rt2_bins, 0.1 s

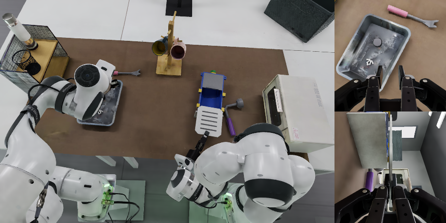R 283 -181 84, 89 -46 1, -1 -1 100, 5. L 414 319 252, 40 18 -90, 43 -90 0, 30. Camera -40 12 1045, 41 1 -91, 6 -100 1

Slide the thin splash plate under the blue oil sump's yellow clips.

0 129 128 128 128 128 128 254 128 128 128 128 128 128 167
